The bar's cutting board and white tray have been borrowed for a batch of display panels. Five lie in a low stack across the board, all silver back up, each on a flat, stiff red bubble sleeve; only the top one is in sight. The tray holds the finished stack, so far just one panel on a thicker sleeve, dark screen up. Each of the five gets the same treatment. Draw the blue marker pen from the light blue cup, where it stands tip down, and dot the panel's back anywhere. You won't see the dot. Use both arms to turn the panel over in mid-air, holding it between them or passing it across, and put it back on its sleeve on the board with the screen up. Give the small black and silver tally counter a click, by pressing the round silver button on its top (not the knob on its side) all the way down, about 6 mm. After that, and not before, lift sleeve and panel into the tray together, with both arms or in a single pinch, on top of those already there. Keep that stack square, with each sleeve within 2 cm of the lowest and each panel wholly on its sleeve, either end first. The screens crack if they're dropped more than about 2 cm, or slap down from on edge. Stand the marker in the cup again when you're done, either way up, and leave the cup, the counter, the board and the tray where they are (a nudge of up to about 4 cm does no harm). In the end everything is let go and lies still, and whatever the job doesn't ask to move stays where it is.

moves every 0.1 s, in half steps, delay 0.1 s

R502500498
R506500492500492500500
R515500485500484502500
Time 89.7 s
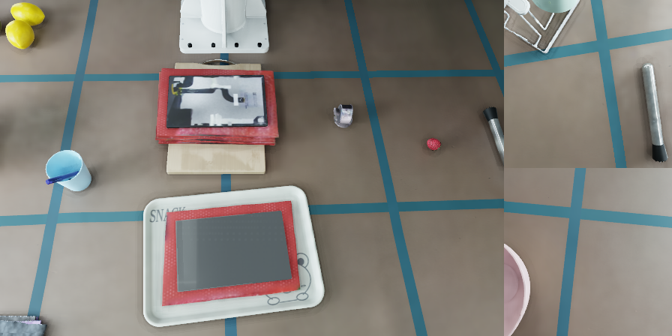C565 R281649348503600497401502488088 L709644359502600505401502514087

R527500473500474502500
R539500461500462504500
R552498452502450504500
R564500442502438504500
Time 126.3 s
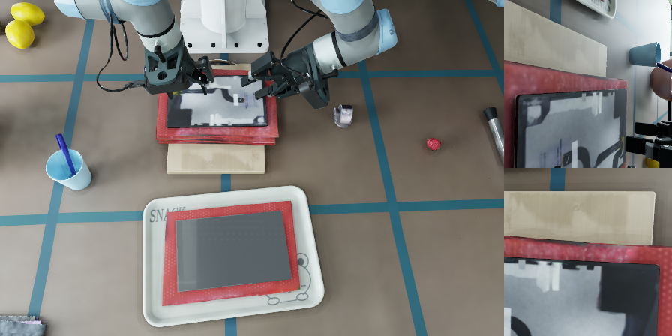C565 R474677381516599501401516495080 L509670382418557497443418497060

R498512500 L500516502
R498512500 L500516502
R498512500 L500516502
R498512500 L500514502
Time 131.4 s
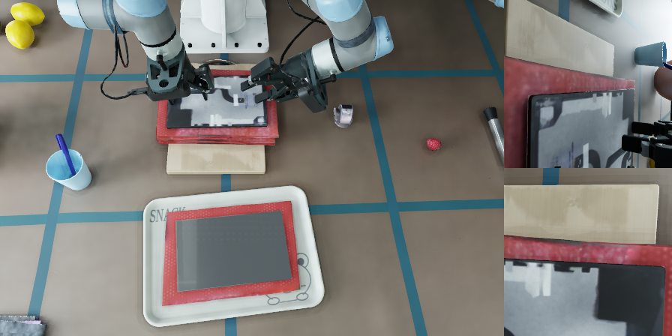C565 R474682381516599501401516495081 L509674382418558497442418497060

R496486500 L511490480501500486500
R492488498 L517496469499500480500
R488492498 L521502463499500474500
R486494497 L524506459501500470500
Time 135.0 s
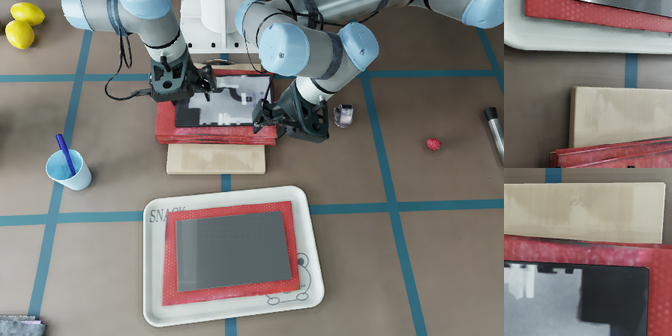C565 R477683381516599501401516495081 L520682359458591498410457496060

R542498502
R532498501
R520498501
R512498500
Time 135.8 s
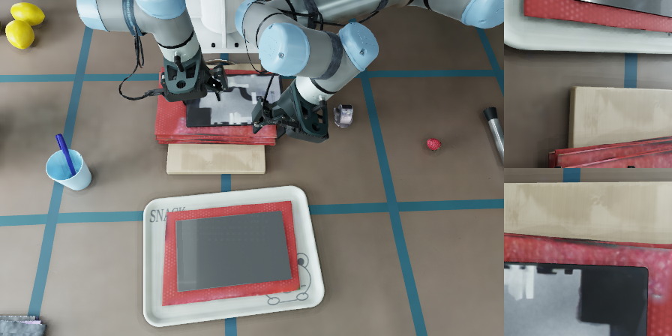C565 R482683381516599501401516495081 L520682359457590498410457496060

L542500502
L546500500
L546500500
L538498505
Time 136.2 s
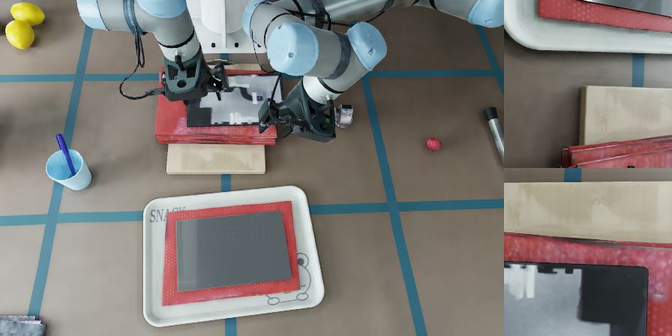C565 R482683381516599501401516495081 L524682360457590498410457496060

L528498513
L517498519
L511498524500500502500
L507498532500500510500
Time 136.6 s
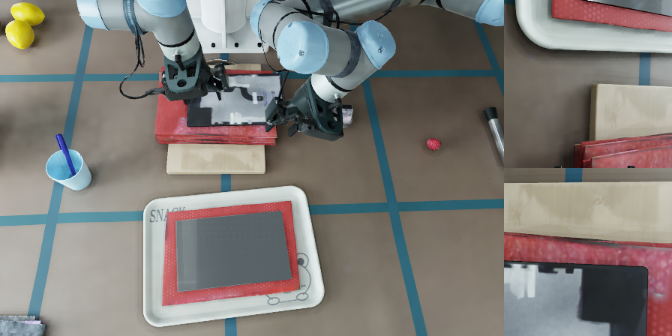C565 R482682381516599501401516495081 L527681361457590498410457496060

L505498538499500518500
L504496542499500526500
L504494546499500530500
L504494548499500532500
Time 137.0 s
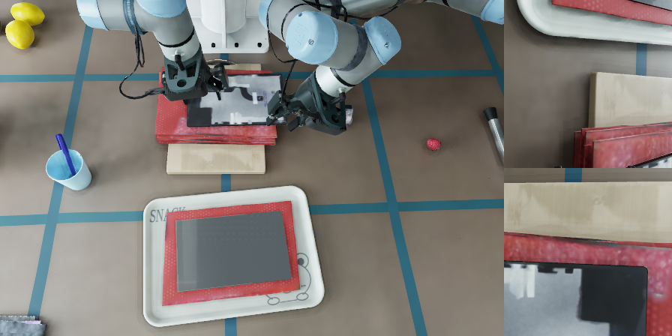C565 R482683381516599501401516495081 L528681366450587498413450497060

L504492548499500532500
L504492548499500532500
L504492548499500534500
L504492550499500534500
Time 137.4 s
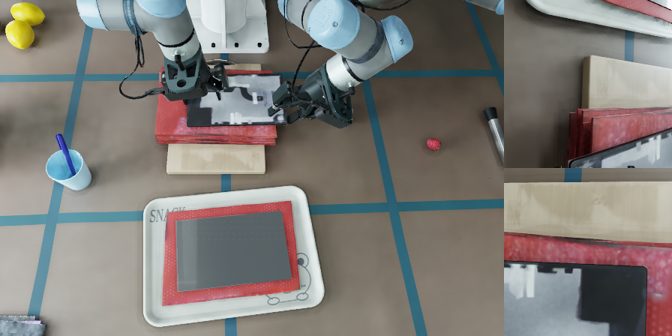C565 R482683381516599501401516495081 L528680371439579497421439497060

L504492548499500534500
L504490548499500532500
L504490548499500532500
L504490548499500534500
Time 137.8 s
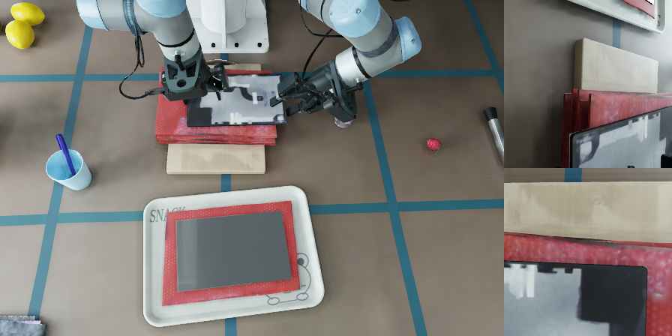C565 R482683381516599501401516495081 L528679377428570497430428497060

L502490548499500536500
L495494538499500528500
L487496530499500520500
L479500519502500512500
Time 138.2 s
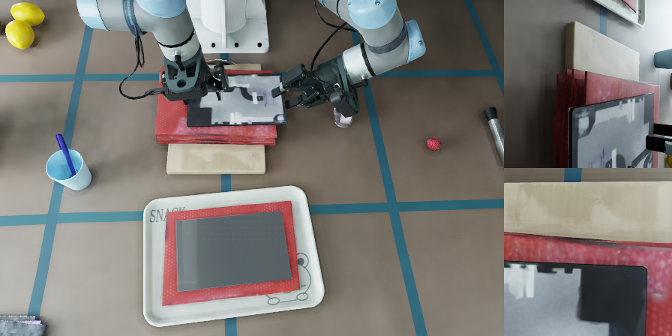C565 R482683381516599501401516495081 L528679382420560497440420498060

L474502511500500506500
R502498498500502496500 L480496505
R504496498500502492500 L486488501
R496488498500502492500 L494474500499500518500
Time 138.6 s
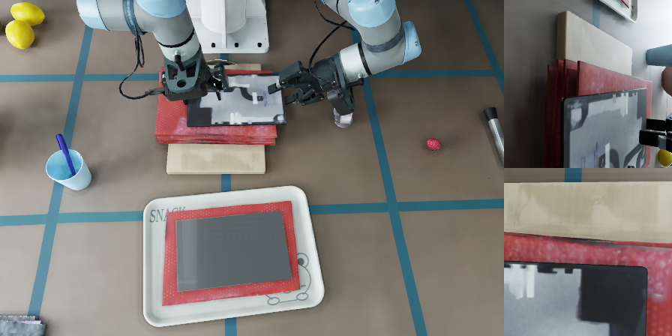C565 R482683381517599501402517496081 L525678383418558497443418498060

R488482500 L500462500499500534500
R478476499500500496480 L504452500498500550500
R474472501500500496480 L508448500498500560500
R466474499500500494480 L508450498498498554500
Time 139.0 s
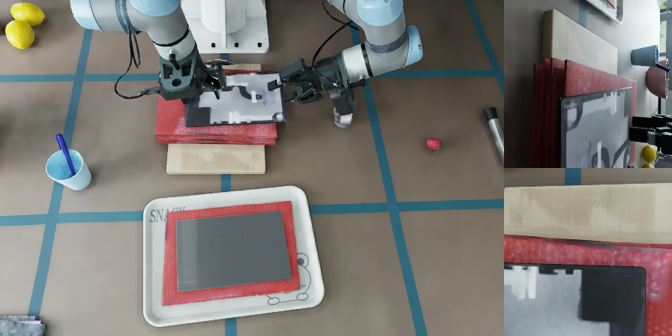C565 R481681381520598501402520496081 L525674383411545496455411498060

R462478499500500494490 L508452500498500544500
R460480498500500492492 L506458502499500528500
R458482498500498490500 L504462502499500516500
R458484500500498488500 L504472500500500508460
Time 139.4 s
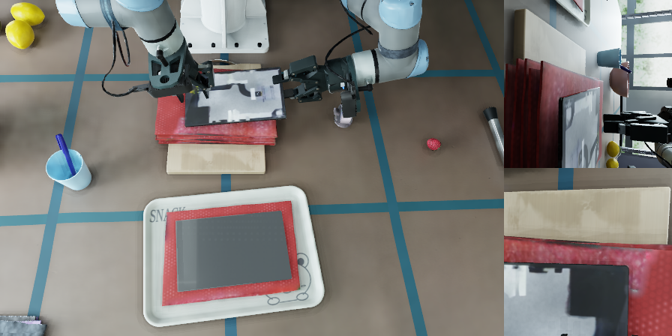C565 R476678381522597501403522496061 L525669383404529496471404499060

R456484500500498488500 L504478500500500504460
R454484500500500488500 L506484498500500502460
R458486498500500488500 L506488498
R458484498500500488500 L506490498500500500460
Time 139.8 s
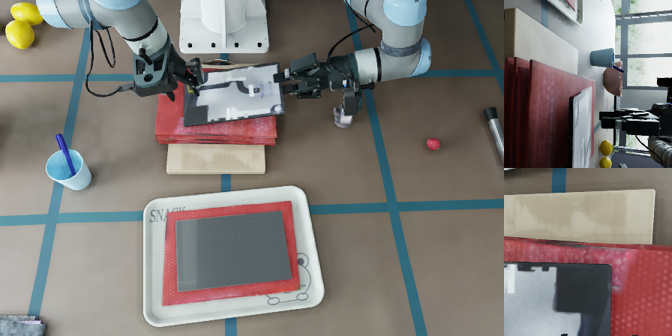C565 R471676380527596501404527496061 L525666384404528496473404499032

R460484498500500488500 L508492498500500500469
R462480499500500488500 L508494498500500500480
R464478499500500488500 L510494498500500500480
R472480499500500490500 L508496498500500500493
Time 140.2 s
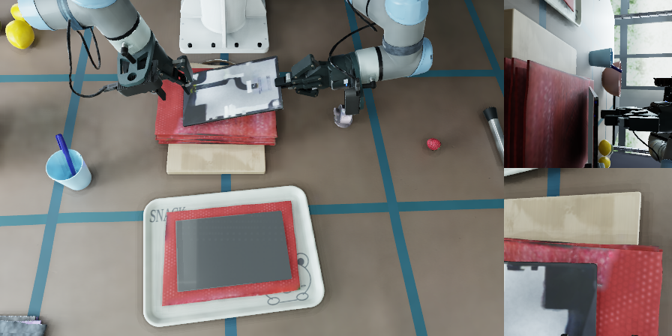C565 R466674380532595501405532496061 L526666384404527496473404499005

R478478501500500490500 L506492498500500500495
R482476501500500488500 L504490500500500500495
R484476501500500488500 L502490500500500500495
R488474500500500488500 L502488500
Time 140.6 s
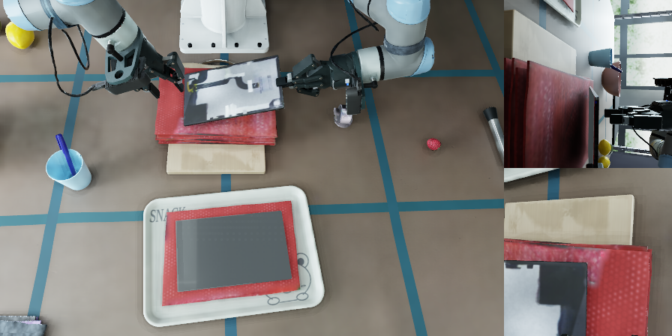C565 R463672380536593501407536496061 L526665384404527496473404499005

R490474500500500488500 L502490498
R492474500500500488500 L504490498
R494476500500500490500 L504490498
R494478502500500490500 L504492498
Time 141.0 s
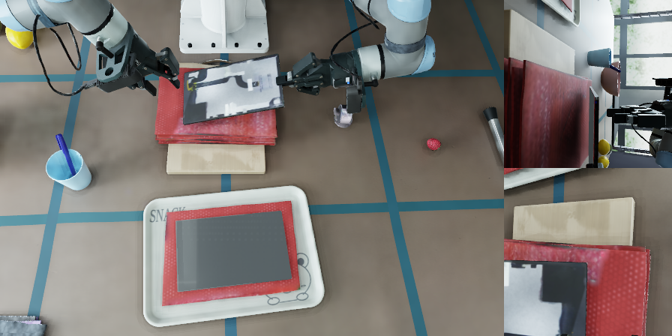C565 R462669380541591502409541496061 L526664384404527496473404498005

R496480502500500492500 L504494498
R496482502500500492500 L502496498
R496484500500500492500 L502498498
R496484500500500494500
